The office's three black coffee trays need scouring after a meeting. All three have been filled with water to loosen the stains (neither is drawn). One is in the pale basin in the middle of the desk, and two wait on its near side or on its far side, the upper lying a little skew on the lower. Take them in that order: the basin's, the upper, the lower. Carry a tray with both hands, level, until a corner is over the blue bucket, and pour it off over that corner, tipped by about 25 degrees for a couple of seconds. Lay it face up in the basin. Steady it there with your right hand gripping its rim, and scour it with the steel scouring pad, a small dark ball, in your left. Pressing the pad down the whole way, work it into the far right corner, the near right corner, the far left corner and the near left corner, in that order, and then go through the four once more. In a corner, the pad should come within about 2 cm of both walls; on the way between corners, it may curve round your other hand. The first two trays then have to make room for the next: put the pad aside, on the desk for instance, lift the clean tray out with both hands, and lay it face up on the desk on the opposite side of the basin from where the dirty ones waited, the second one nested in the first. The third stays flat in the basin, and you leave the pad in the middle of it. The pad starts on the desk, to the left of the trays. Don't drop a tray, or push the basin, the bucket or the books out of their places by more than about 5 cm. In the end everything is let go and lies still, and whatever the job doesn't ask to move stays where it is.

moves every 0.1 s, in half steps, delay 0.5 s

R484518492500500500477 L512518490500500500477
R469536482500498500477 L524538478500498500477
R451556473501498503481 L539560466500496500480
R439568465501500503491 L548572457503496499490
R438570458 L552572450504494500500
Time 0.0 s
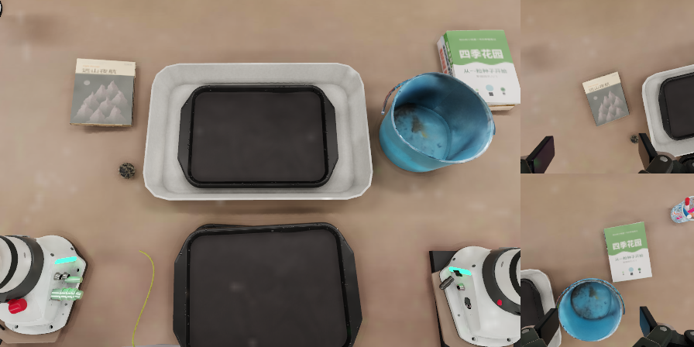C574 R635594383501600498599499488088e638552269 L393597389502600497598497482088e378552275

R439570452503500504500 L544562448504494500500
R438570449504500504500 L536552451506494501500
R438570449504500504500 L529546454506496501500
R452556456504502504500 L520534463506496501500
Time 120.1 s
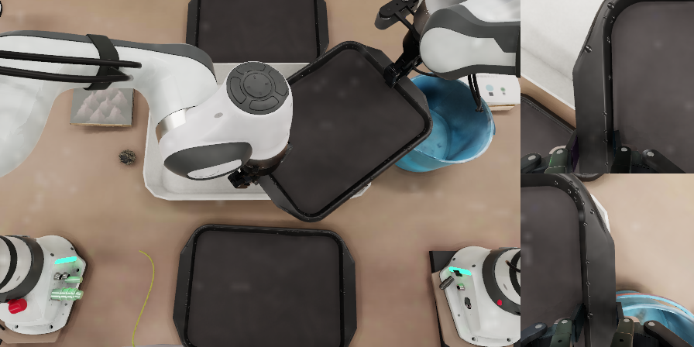C574 R584676357498600500579501561038e631550263 L506674298502600502579497561037e404554262

R497478514501494521490 L517430502500496527490
R500476513502496523490 L519426503501496530490
R497474510502496528490 L521416502499496533490
R500472509504496529490 L524414501499496533490
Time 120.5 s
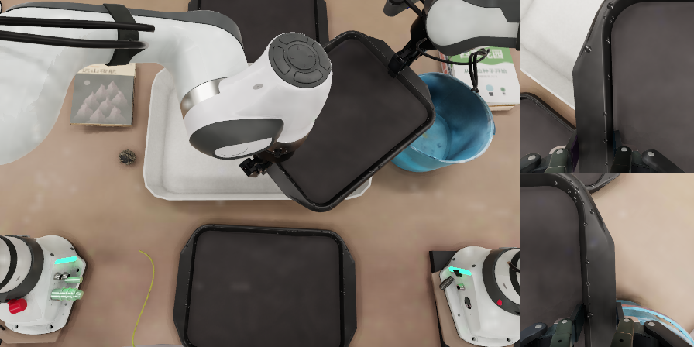C574 R585675362491600499577507563038e630551265 L509667301494600502577503563037e408556264

R502474505503496521490 L521438499499498524490
R504476502504498520490 L521444497500498522490
R501478498502498519490 L517448493498498521490
R497478496503498517490 L512450493499498520490
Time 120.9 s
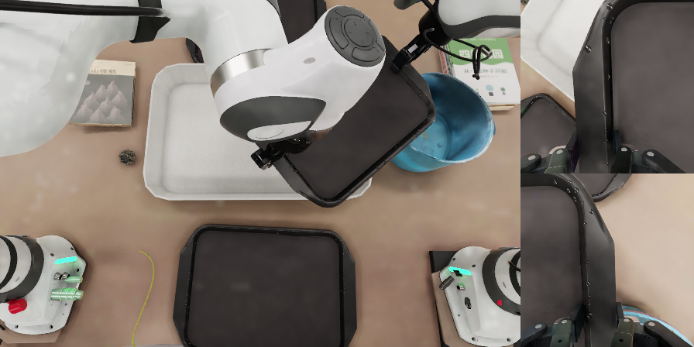C574 R585674364479598498575517564038e631551266 L512656302482598501576513564037e414559266

R497476496502498514490 L511454492499498520490
R496476494502498514490 L511456492498498517490
R495476493502498514490 L507460490498498517490
R495478493500498513490 L504466491497498514490
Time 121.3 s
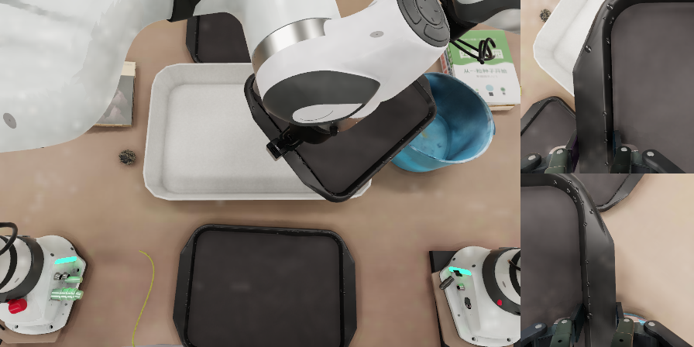C574 R586672365470595499573524564038e632551266 L515648303472596502573520565037e422565269

R495478493501498512490 L503468490498498513490
R492476494501498512490 L502468492498500513490
R492476494501498512490 L500468491500500513490
R492476494501498512490 L499468493500500513490
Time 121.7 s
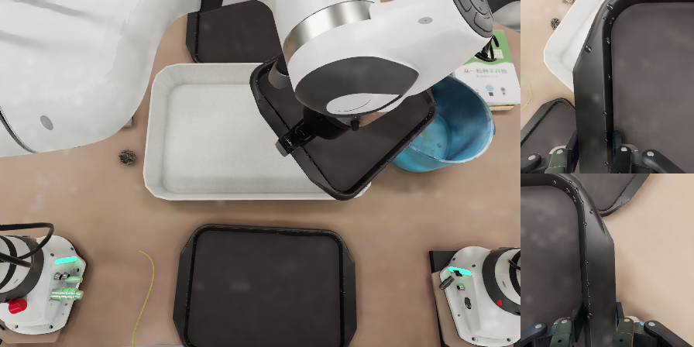C574 R587672366465594499571527564038e633551266 L518643304466594502572525565037e429571270

R493478492501498512490 L497474492499500511490
R493482492500498509490 L495482493498500508490
R493486492499498506490 L492488494498500508490
R490488493 L489492495496500507490
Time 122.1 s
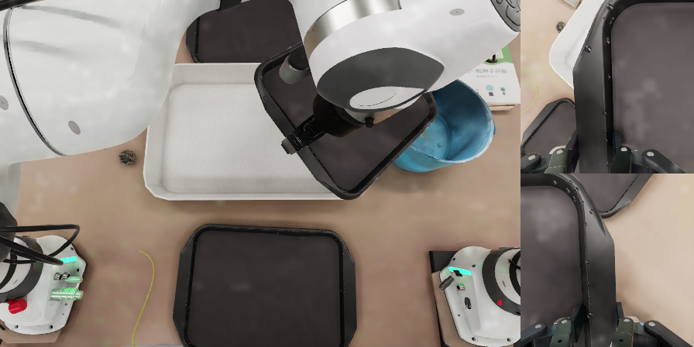C574 R587672366462592499570530565038e633551265 L519640303462593502571528565037e434576271

R490490493 L488494496498500508490
R490494493 L488498496499500506490
R491496496 L490500497497502505490
R493498496 L491504500
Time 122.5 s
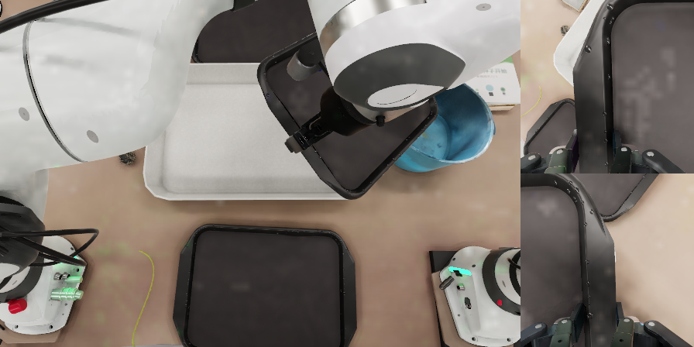C574 R588670366459591500569531565038e634551265 L521637303460592502570529566037e437581270

R495498497 L493504501
R496498498 L496504500
hold
hold
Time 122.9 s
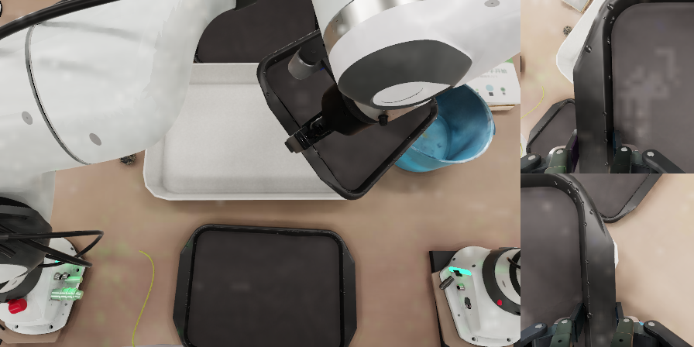C574 R587669365457590500569533565038e635550264 L520636302459591502569530566037e438582270

hold
hold
hold
hold
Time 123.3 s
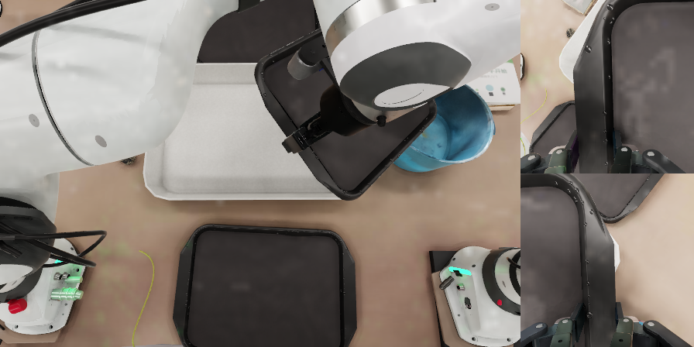C574 R587669365457590499568533565037e635550264 L519636302457590502569531566038e439582270

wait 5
L503498499
L503498499
L503498499
L503498499
L503498499
L503498499
L503498499
L503498499
L503498499
L503498499
L503498499
R498502499499500497490 L501506498500500496490
R498504499500500496490 L498512499499500493490
R496504498500500491490 L494520499500500491490
R496506500501500489490 L489526499499500488490
R491506500500500487490 L484536501501500485490
R488506501501500485490 L478542500500500482490
R483506503501500480490 L470552501502500479490
R479508503502500479490 L465560503503500477490
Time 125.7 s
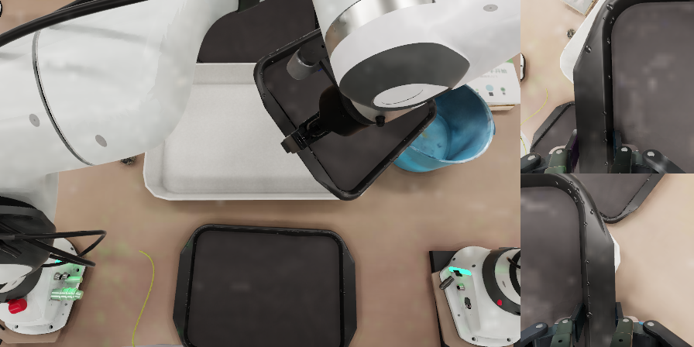C574 R587669365457590499568533565037e635550264 L519637302457590501569532565038e438582270

R473510505501500476490 L459570502503500472490
R471512504502502474490 L456576503503500470490
R468516502501502471490 L453586506503502466490
R465518503500502469490 L450590506503502463490
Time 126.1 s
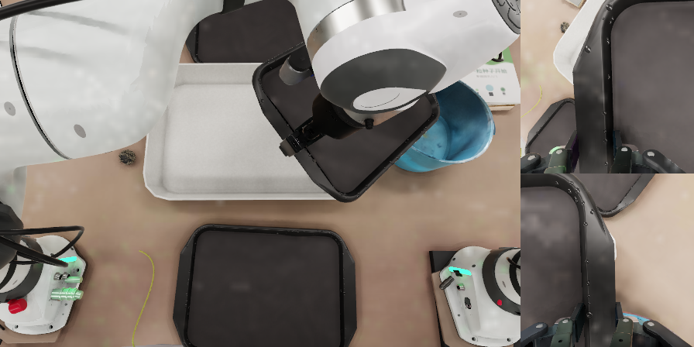C574 R588670364463593498570530565037e635550264 L518641302462592500571529565038e433575270

R463522502500504469490 L449594508503504462490
R462522501500506469490 L448592510503504462490
R464520500499504475490 L459564506504504469490
R462520495498508477490 L454554508503506470490
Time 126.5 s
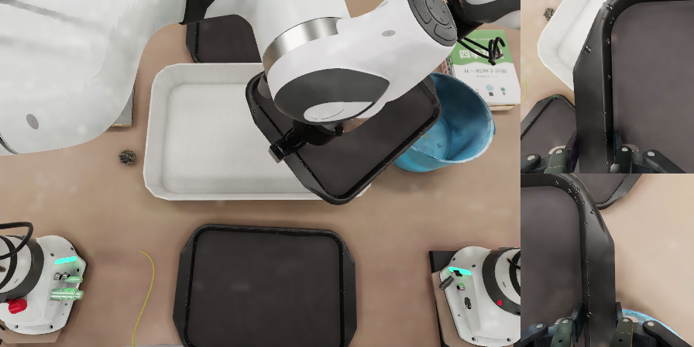C574 R588670364473596499573521565036e634550264 L515651302471596499573522564038e423566269

R462518492495512478490 L449546513503508470490
R467518495496512480490 L455534514503508475490
R460516491498516486490 L442516523503512479490
R455516487498520490490 L430498528504516484490
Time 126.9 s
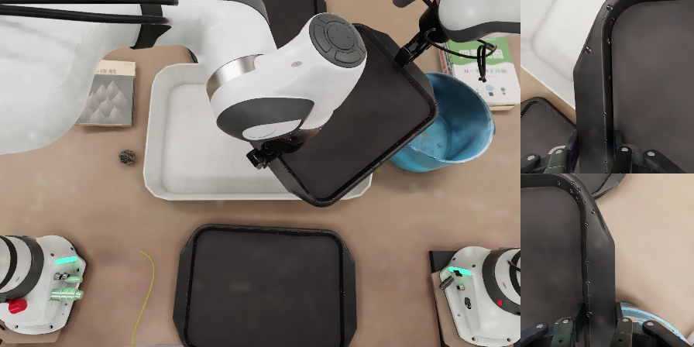C574 R586672364488599500577510563036e631551265 L509666304486599499577512562038e413559267

R453514486497520492490 L429488532504516488490
R451512482498522495490 L422482535504520488490
R450512480498524495490 L421482537505520489490
R449512477498526495490 L420482541505522489490
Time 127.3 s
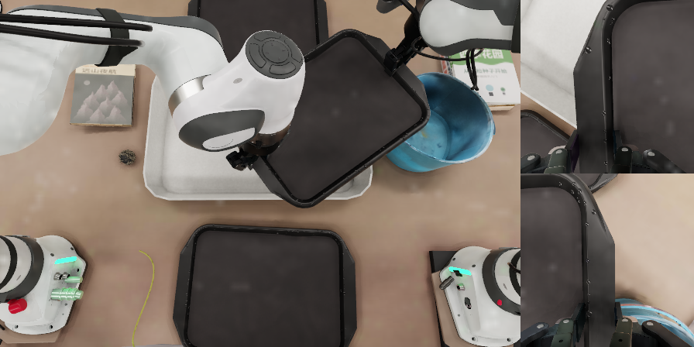C574 R582673362496600499580503559035e629551265 L501675307495600499581505558038e406555266

R463512484500518496490 L446482527505514489490
R464512482500520496490 L448482528505516489490
R462512477500522496490 L446482533505518489490
R459512471500526496490 L438482540505522489490
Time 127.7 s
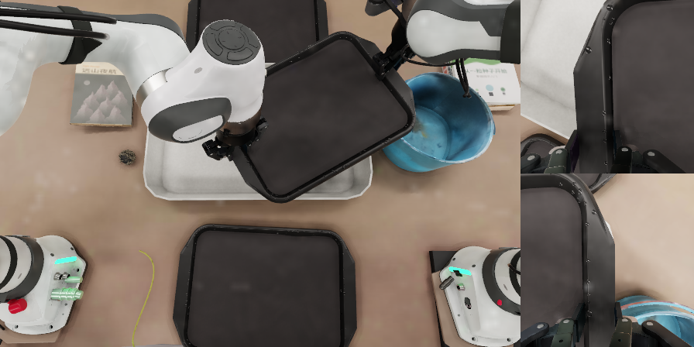C574 R577673359498600499585503552035e628551265 L492676311497600498586504550038e401553264

R452514465500530496490 L430482546505526489490
R451514460500532496490 L430482546507528490490
R455516460502530496490 L438484543507526490490
R457528456502530496490 L443496543507526490490
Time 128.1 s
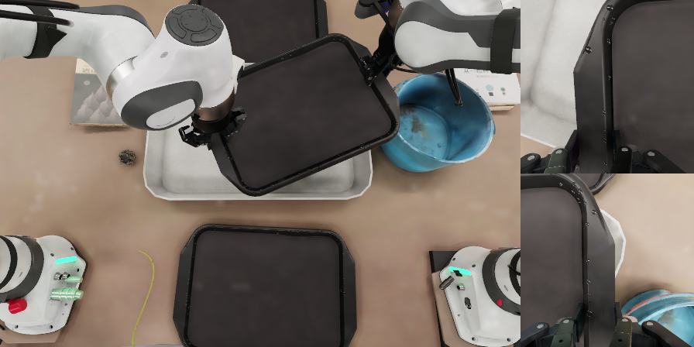C574 R570673355498600498591503541035e626551264 L479676318497600498592504539038e395551262

R458540455503532495490 L447508545507528490490
R464546460502528496490 L457512541507524490490
R467568468504526497490 L463530538506522492490
R472588475504522497490 L472550533506518492490
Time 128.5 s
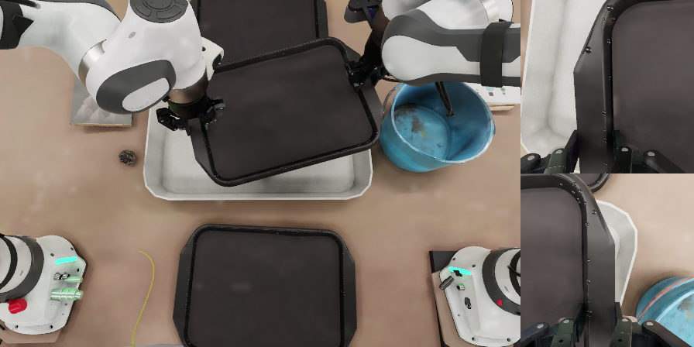C574 R562673349498600498596503527035e625551264 L467677326497600497597504525038e391550262

R482588487504516497490 L485548526506514492490
R487602494502512496490 L493564519505510494490
R492612498502510496490 L497572514504506496490
R496618503501508498490 L502576510504504496490
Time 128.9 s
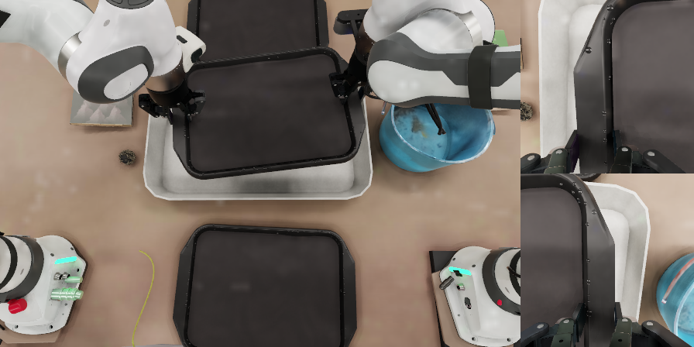C574 R555675342498600497599502514035e624551262 L458679332498600497599503512038e389549262

R499620506 L504576506504502496490
R502596510 L507554504504500496490
R505588513 L508544502504498496490
R506578514 L509536500504498496490
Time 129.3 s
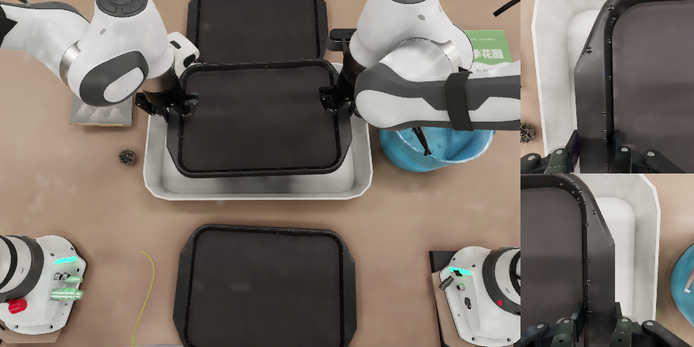C574 R551683337498600498600502505035e620552264 L453688337499600498600501503038e391551267

R506572514 L509528500504498496490
R506570514 L509524500504498496490
R506566514 L510520498504498496490
R508562515 L512516499504498496490
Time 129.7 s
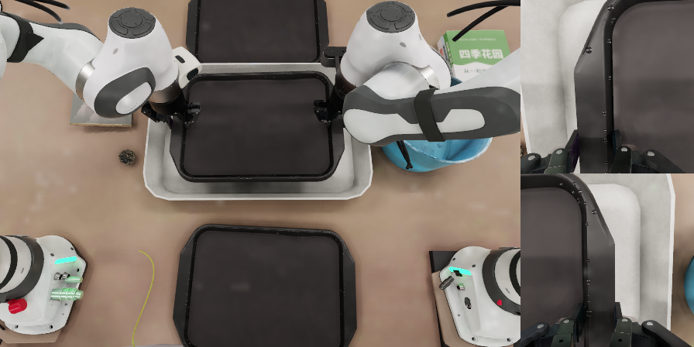C574 R550695336499600498600501502035e614555268 L452700338499600498600501501038e397554274

R508558515 L512514499504498496490
R508556515 L512512499504498496490
R508556515 L512510499504498496490
R510556516 L513510500504498496490
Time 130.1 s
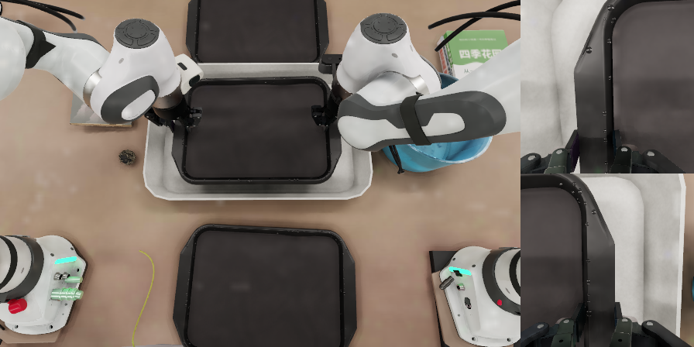C574 R550701336499600498600501502035e611557270 L452705338499600498600501500038e400556277

R509550518 L513506500504498496490
R509546518 L513500500506498496490
R509540518 L513494502506498496490
R509536518 L513490502504498496490
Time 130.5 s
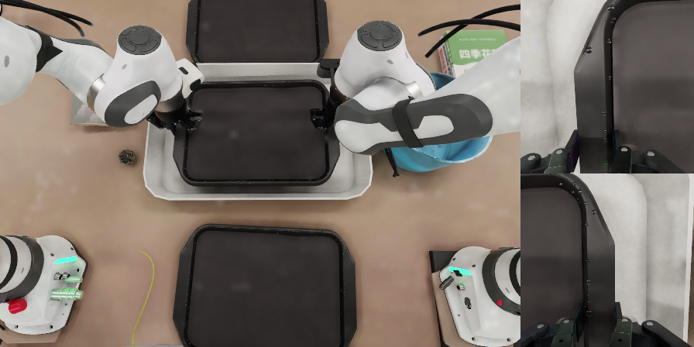C574 R550704336499600498600501502035e609558271 L452709338499600498600501500038e401558279

R509534518 L513490502504498496490
R509534518 L513490502504498496490
R510532516 L513490500504498496490
R506526510 L511490496
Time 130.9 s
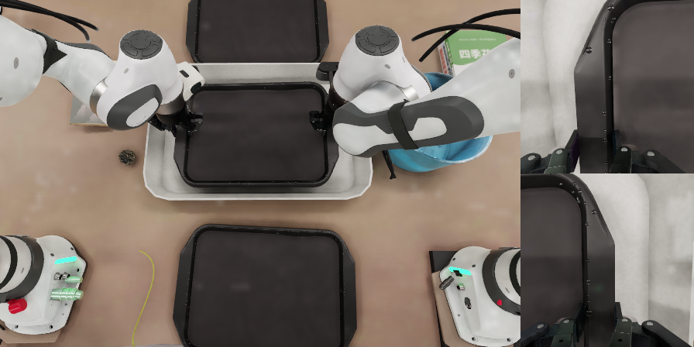C574 R550707336499600498600501502035e607559272 L452711338499600498600501500038e402559280

R502518505 L507492495
R499510502 L505492494
R500506500 L505492494
L505492494
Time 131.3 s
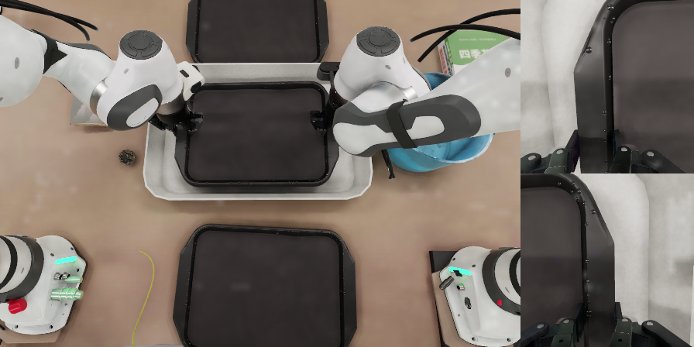C574 R550708337499600499600501502035e607560273 L452711338500600498600500500037e402559280

L504492496
L504490497
L503490499
R497498501 L502492501
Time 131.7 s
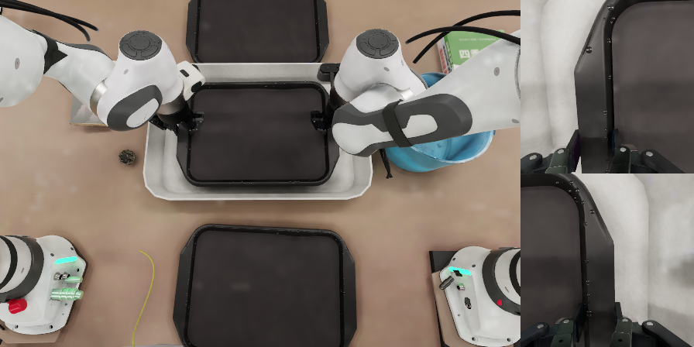C574 R551710338499600499600501502035e606561275 L453711338501600499600499501035e402559280

R497498501 L502494501
R496498500
R496498500
hold
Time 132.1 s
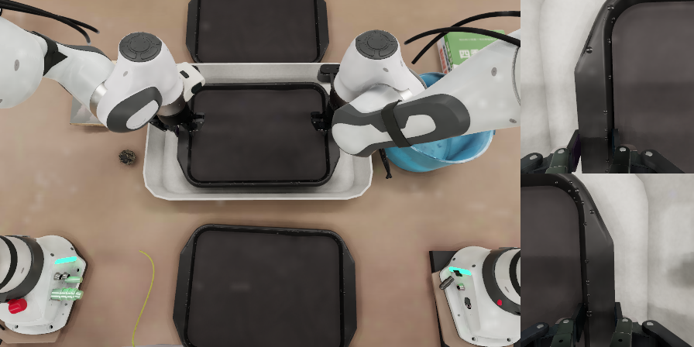C574 R551711338499600499600501502035e605561275 L453711338501600499600499501035e402558280

hold
hold
hold
hold
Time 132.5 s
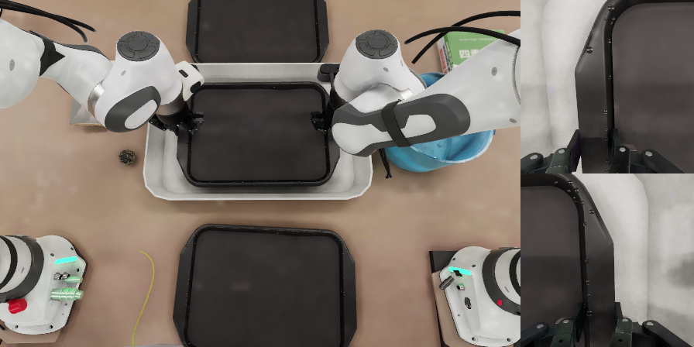C574 R551711338499600499600501502036e605561276 L453710338502600500600498502035e402558280

R498504499 L503506499
R498512499 L503514499
R498516499 L503518499
R500520500 L503522499
R499522502 L502524501
R499522502 L503528504
R498522504 L502530505
R500522504 L502530505
R500516504 L502526505502500501536
R499510506 L502522505501500503536
R500510504 L502520505501500503536
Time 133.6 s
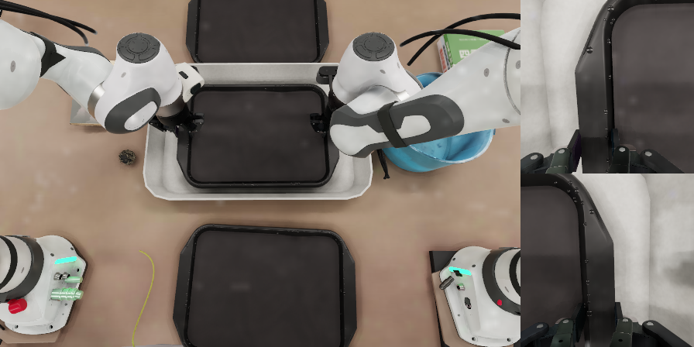C574 R551713338500600498600500502036e604562276 L453711337502600500600498502034e402558280

R502512505 L496522503499500502529
R503512504 L492524503498500504519
R503512504 L487526505498500504510
R503512504 L487526505
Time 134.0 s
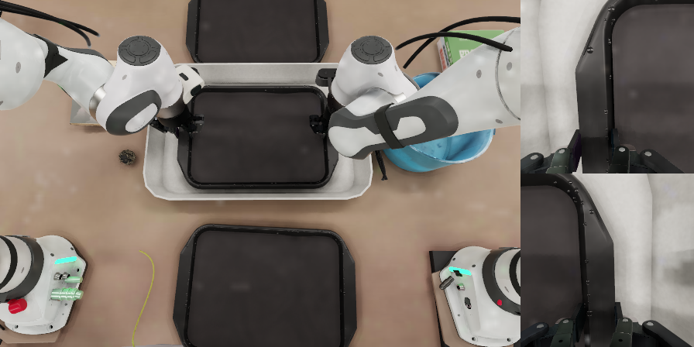C574 R551715337500600498600500502036e603563277 L453712337502600500600498502038e402559280

R503512504 L488522505
R503512504 L495516506
R503512504 L500508504
R503512504 L503500504
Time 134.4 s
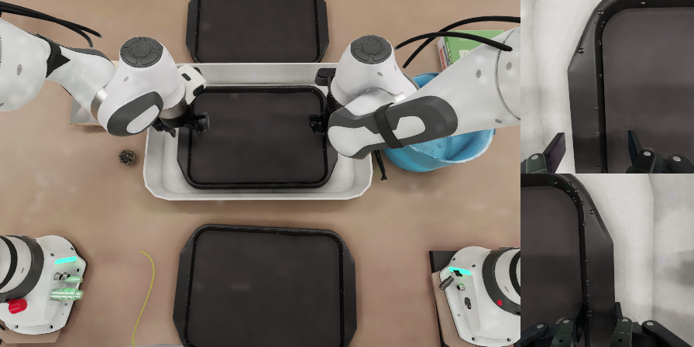C574 R551715338500600498600500502035e603563277 L455712337502600501600498501070e403559280

R503512504 L504496502
R503512504 L502496501
R503512504
R503512504 L498498499
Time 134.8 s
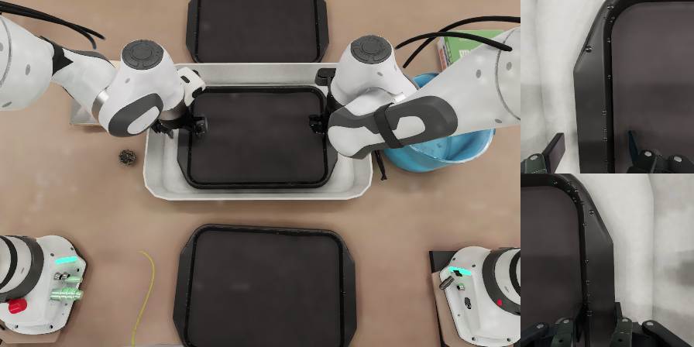C574 R551715338500600498600500502035e603563277 L453715337501600500600499502070e404560282

R503512504 L496498498
R503512504 L496498498
R503512504 L496498498
R503512504 L497498496
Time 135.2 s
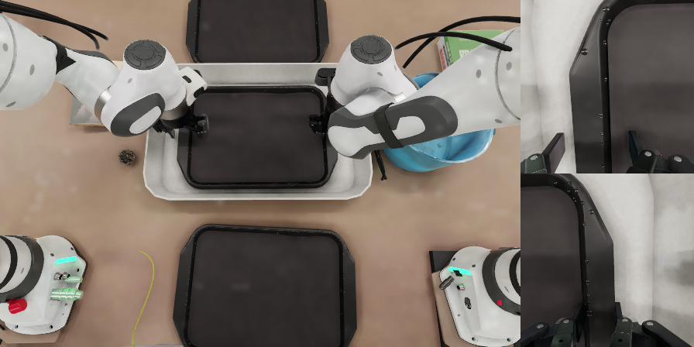C574 R551715338500600498600500502035e603563277 L454715338501600501600499502070e405560282

R503512504 L497498496
R503512504 L497498496
R503512504 L499498497
R503512504 L499498497
R503512504 L497498496
R503512504 L499498497
R503512504 L499498497
R503512504 L497498496
R503512504 L497498496
R503512504 L497498496
R503512504
R503512504
R503512504
R503512504
R504512504 L500474500498500499492
R504512504 L500448500498498499492
R503512504 L491410496498492499494
R503512504 L482380491496486498500
R504512504 L461390479493470496500
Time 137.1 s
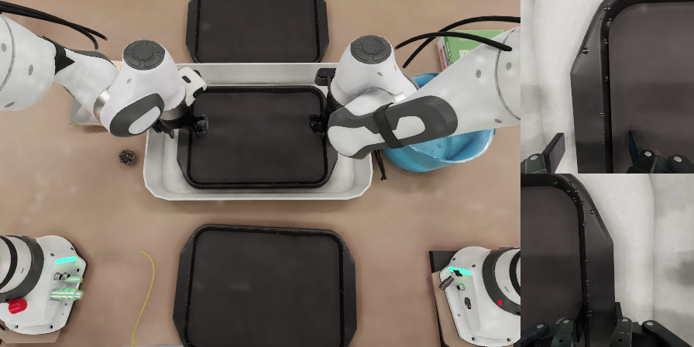C574 R551715338500600498600500502035e603563277 L453715338501600501600499501070e404560282

R504512504 L442410469489458495500
R503512504 L428448460487448494500
R503512504 L425478458486444493500
R503512504 L425494458486442493500
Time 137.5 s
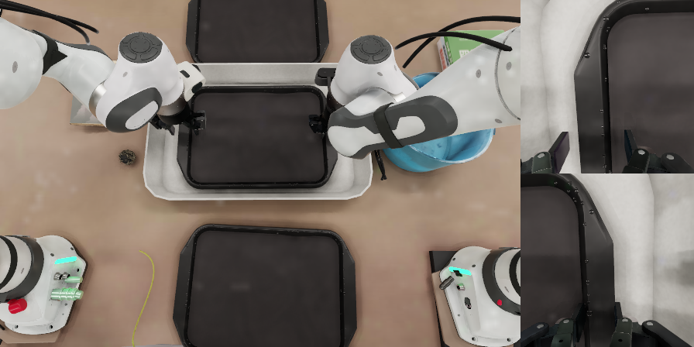C574 R551715338500600498600500502035e603563277 L453708338501600501600499502062e401557278

R504512504 L428498460486442493500
R504512504 L433498464486442493500
R503512504 L434494467487442491500
R504512504 L435492468488442492500
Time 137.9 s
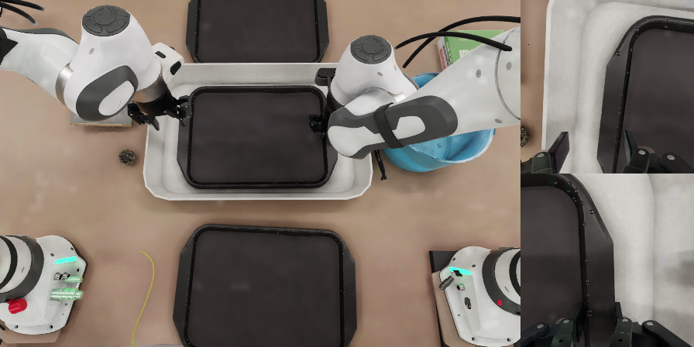C574 R551715338500600498600500502035e603563277 L446695336504600498598497520062e391551268

R504512504 L435492468488442492500
R503512504 L437490469488440492500
R504512504 L439490470488442492500
R504512504 L459490480492456494500
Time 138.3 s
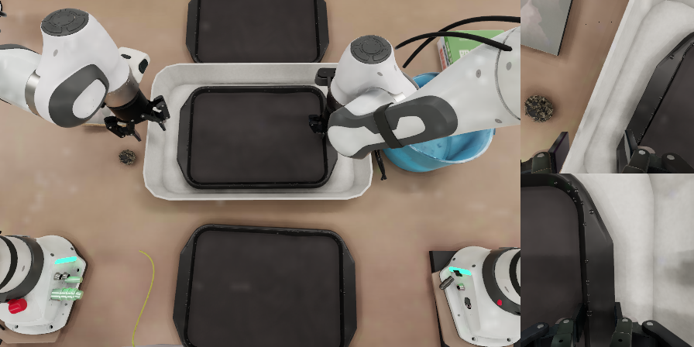C574 R551715338500600498600500502035e603563277 L434696330508599493589496546062e385549263

R504512504 L464496482492462494500
R504512504 L471502486492466494500
R504512504 L473506487492466494500
R503512504 L481512493496474496500
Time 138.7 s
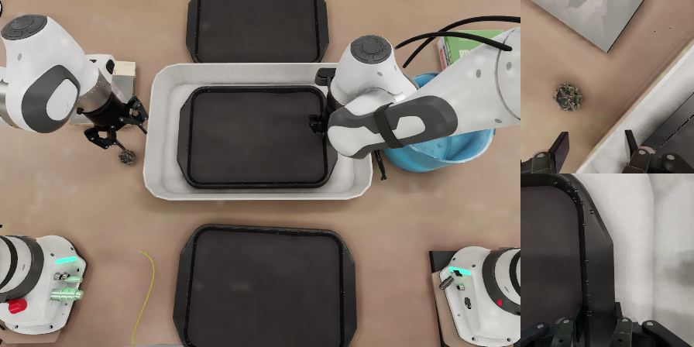C574 R551715338500600498600500502035e603563277 L424696326514598490573497568062e380548259

R504512504 L489516499497480496500
R504512504 L496516507499486497500
R504512504 L498518513501488498500
R504512504 L497522514503490499500
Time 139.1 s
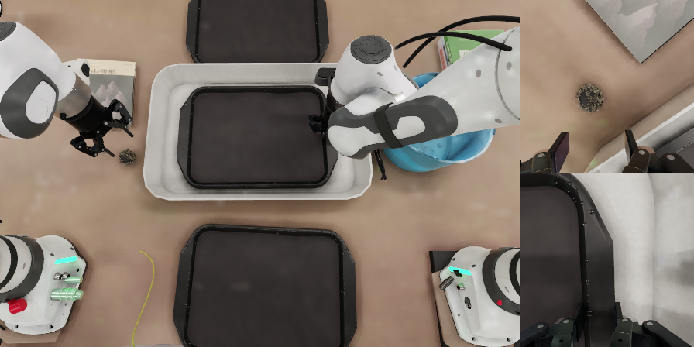C574 R551715338500600498600500502035e603563277 L417697322518598489560498580062e376547255

R504512504 L497526514502492501500
R504512504 L497526514502494501500
R504512504 L499522515
R504512504 L501516516
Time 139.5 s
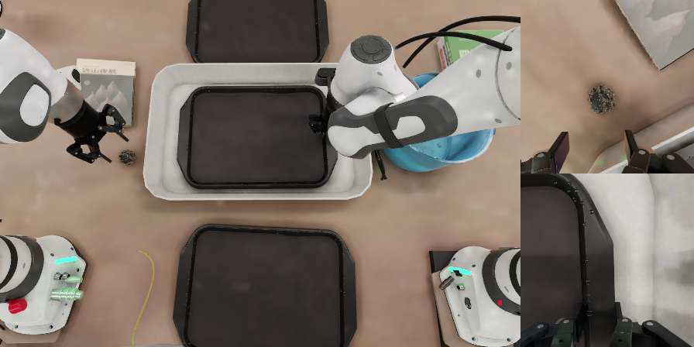C574 R551715338500600498600500502035e603563277 L414698320521597488553500585062e375547255

R504512504 L503512517
R504512504 L505510518
R503512504 L505510518
R504512504 L505510518
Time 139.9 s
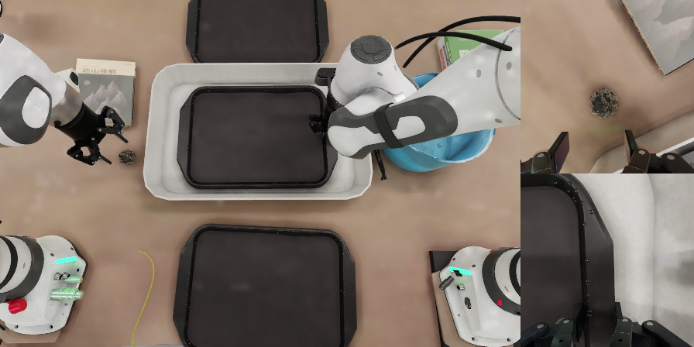C574 R551715338500600498600500502035e603563277 L413700319521597488550500586062e376547256

R504512504 L504508515
R504512504 L505506512
R504512504 L505502512
R504512504 L505500509
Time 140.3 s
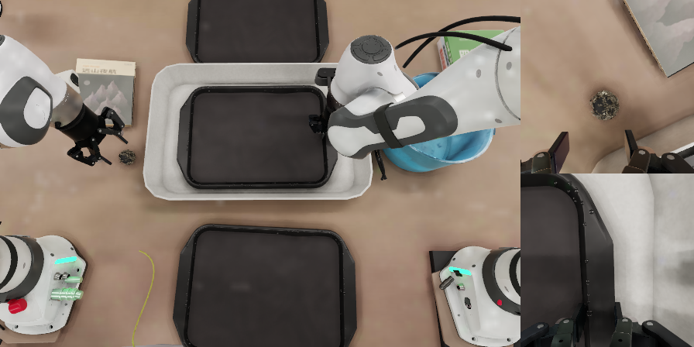C574 R551715338500600498600500502035e603563277 L413701320521597488550500587062e377547257

R504512504 L502498505
R503512504
R504512504
R504512504
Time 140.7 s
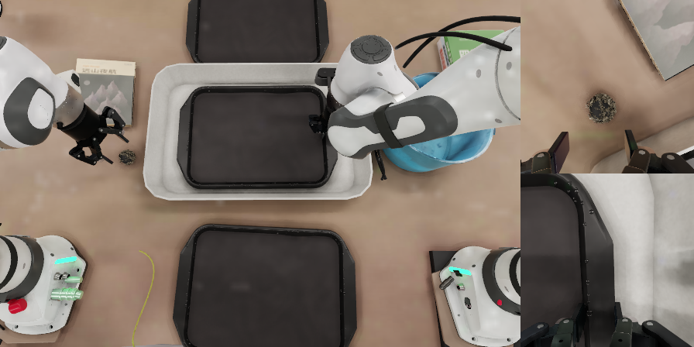C574 R551715338500600498600500502035e603563277 L413702321521597489549499587062e378548259

R504512504
R504512504
R504512504
R504512504
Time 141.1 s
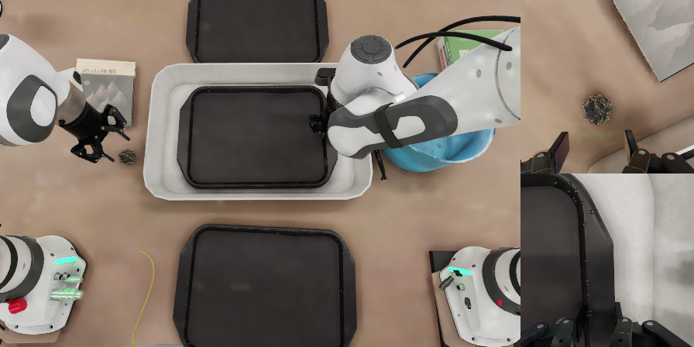C574 R551715338500600498600500502035e603563277 L414702322521597489549499587062e378548260

R504512504
R504512504
R504512504
R504512504
R504512504
R504512504
R504512504
R504512504 L503518495
R504512504 L506534492
R504512504 L506538492
R504512504 L503548495
R504512504 L499550502
R504512504 L499550506
R504512504 L500544509
R504512504 L503540513
R504512504 L505536513
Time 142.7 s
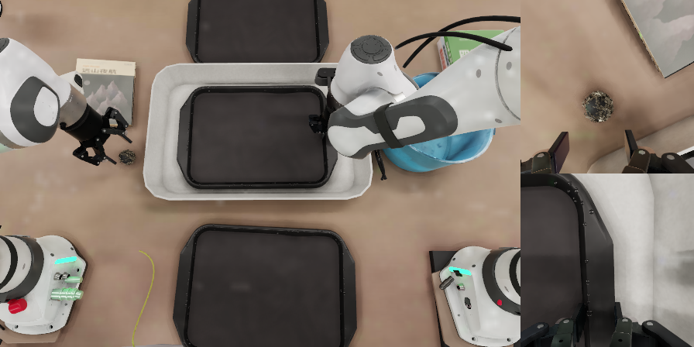C574 R551715338500600498600500502035e603563277 L415704320523597488549499587062e380548261

R504512504 L505532513
R504512504 L503532513
R504512504 L503534513
R504512504 L503530513
